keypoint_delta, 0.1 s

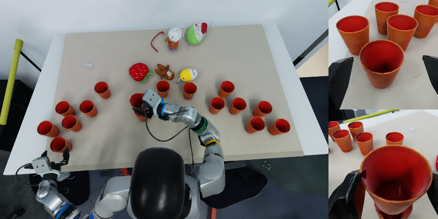R -104 687 311, -84 35 41, 44 1 90, 66. L -446 769 128, -18 34 92, 98 -2 20, 81. Camera 872, 0 93 38, 100 0 0

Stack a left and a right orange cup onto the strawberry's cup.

R500500500505500510495500491 L498500494499503501490501495
